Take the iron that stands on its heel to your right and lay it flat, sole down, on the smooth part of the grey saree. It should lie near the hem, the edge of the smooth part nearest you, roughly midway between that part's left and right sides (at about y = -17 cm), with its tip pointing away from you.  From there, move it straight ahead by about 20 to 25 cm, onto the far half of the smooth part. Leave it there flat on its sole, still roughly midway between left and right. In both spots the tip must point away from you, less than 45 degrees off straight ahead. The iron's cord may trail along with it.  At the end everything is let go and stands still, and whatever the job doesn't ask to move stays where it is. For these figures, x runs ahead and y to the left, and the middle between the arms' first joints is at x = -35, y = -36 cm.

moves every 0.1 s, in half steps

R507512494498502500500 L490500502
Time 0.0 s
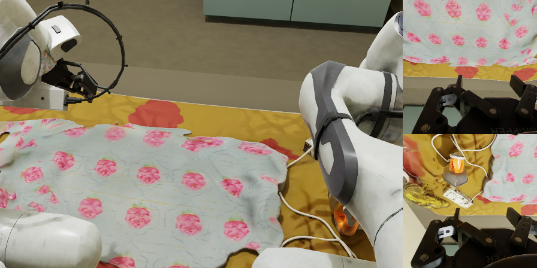C541 R576636406508590544401502515088e539587262 L427633431508589546401502514088e415588282

R516526490494502501500 L482500502
R532552478486508501500 L461500507
R549574471480512500500 L439500510
R560594464469516501500 L415500515
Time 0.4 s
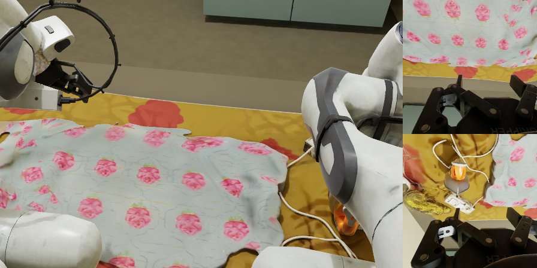C541 R579643403508592538402501518088e538585264 L423634431510588546401504514088e415588282

R565606463461520501500 L400498520
R560612466459522501500 L393494524
R555614471457524501500 L389494527
R544604478463520500500 L396494528
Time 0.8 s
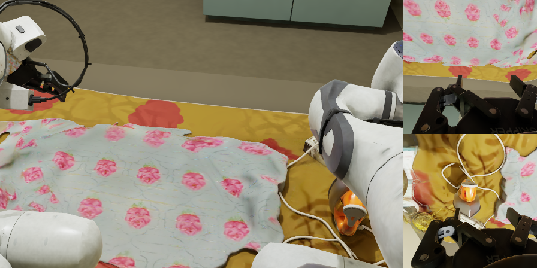C541 R585657398508597523403503525088e536578272 L411634432510588546401504514088e415587283

R534592488469518499500 L402494528
R526568496479512497500 L419496524499500506500
R519548502487510495500 L435496521499500506500
R517524502492506494500 L456496516499502506500
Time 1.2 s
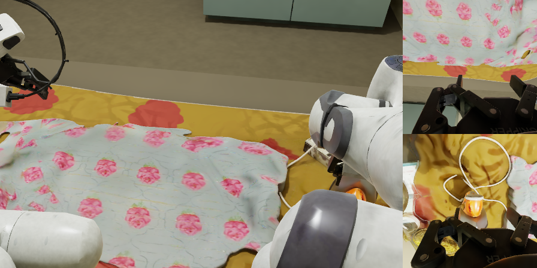C541 R588671396507599509405504530088e539570284 L400634435511588546401505514088e415583287

R515508503496506493500 L470496511499502506500
R515498501498504492500 L477494509499502506500
R513496501498504492500 L481494508499500506500
R513496501499504494500 L481496508499500506500
